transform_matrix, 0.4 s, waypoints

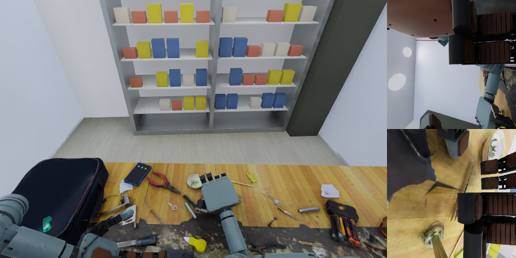R 482 -56 16, 28 -5 -96, -94 17 -29, 42, tips -74 -74 107, -81 -126 117, -59 -139 114, -14 -81 61, 5 -92 52. L 249 131 190, 22 -76 62, -40 -64 -65, 147, tips -82 47 121, -117 209 88, -93 223 82, -12 82 61, 8 92 53. Base. Camera 56 2 666, 79 0 -61, -1 -100 0
right matrix: -0.176 -0.943 0.282 0.482 -0.984 0.169 -0.048 -0.056 -0.002 -0.286 -0.958 0.016; gripper: 0.042; thumb: -0.074 -0.074 0.107; index: -0.081 -0.126 0.117; middle: -0.059 -0.139 0.114; ring: -0.014 -0.081 0.061; little: 0.005 -0.092 0.052
left matrix: -0.891 -0.398 0.218 0.249 0.102 -0.645 -0.758 0.131 0.442 -0.653 0.615 0.190; gripper: 0.147; thumb: -0.082 0.047 0.121; index: -0.117 0.209 0.088; middle: -0.093 0.223 0.082; ring: -0.012 0.082 0.061; little: 0.008 0.092 0.053
base: 0.000 0.000 0.000

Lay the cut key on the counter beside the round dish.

right matrix: -0.176 -0.944 0.278 0.481 -0.984 0.169 -0.050 -0.055 0.000 -0.283 -0.959 0.018; gripper: 0.044; thumb: -0.074 -0.073 0.109; index: -0.081 -0.126 0.116; middle: -0.058 -0.138 0.114
left matrix: -0.891 -0.399 0.219 0.249 0.101 -0.643 -0.759 0.131 0.443 -0.654 0.613 0.190; middle: -0.092 0.222 0.082
